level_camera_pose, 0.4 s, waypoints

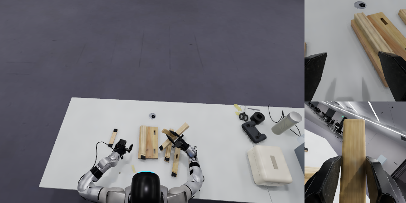R 130 1003 463, -77 -27 57, 60 -59 54, 28. L -131 1078 429, 35 53 77, 92 -4 -39, 64. Camera 1207, 2 82 57, 100 -3 0
R533751366423473557560441554028 L467770357535553577592496461064

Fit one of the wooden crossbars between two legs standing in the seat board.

R534749366424473559561441552000 L465771360510561578599498489069
